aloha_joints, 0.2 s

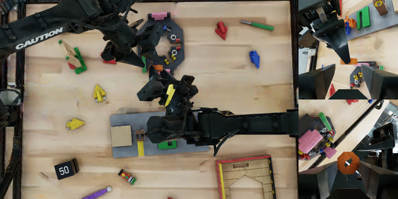R joints 4 113 66 2 60 93, 118 -2 130, 84 41 -36, -1 67 74, 36. L joints 34 116 90 -45 48 -56, 139 21 148, -50 -60 -63, -6 75 -66, 50. Camera 3 -4 870, 5 3 -100, 0 -100 -3
[0.591, 2.033, 1.564, -0.778, 0.830, -0.981, 0.63, 0.068, 1.980, 1.161, 0.037, 1.051, 1.631, 0.46]

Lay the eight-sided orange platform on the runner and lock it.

[0.583, 2.038, 1.555, -0.758, 0.827, -0.993, 0.61, 0.068, 1.980, 1.161, 0.037, 1.051, 1.631, 0.00]
